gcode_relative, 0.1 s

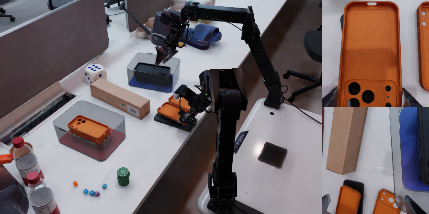R 466 -103 176, 27 42 -86, 17 -91 -39, 88. L 272 26 54, 55 -6 -83, -8 -100 2, 74. Camera -120 866 853, 40 -66 -63, -85 -52 0

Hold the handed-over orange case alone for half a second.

T1 G91 G1 X-4.4 Y5.3 Z2.0 A1.1 B0.7 C-0.1 S88.6
T2 G91 G1 X1.8 Y0.2 Z9.1 A-0.7 B-0.2 C0.2 S61.9
